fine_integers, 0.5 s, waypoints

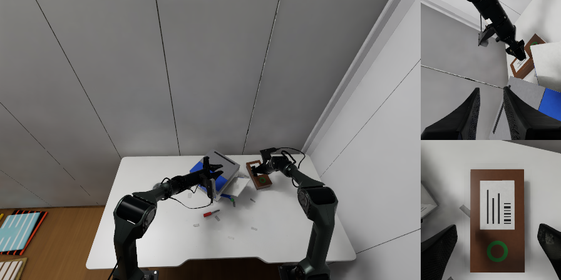R 493 -256 91, 41 11 -91, 25 -97 0, 99. L 410 -17 232, 47 -86 -19, -48 -7 -88, 27. Camera -84 59 985, 67 -3 -74, -3 -100 2
49274,-25574,9082,-29915,-3723,-6616,9907,40972,-1699,23175,-11249,21310,-19827,2686

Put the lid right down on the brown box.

48295,-25954,13496,-29935,-3700,-6711,9980,40972,-1700,23184,-11245,21288,-19835,2787
